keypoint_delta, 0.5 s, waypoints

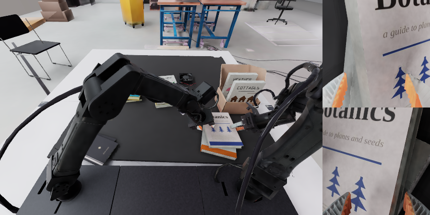R 331 485 371, -58 77 28, 82 55 18, 42. L 203 488 381, 56 82 14, 83 -55 -11, 47. Camera 539, 0 70 72, 100 0 0

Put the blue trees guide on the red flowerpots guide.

R485500499494494489482495488 L507494499513486497511497501
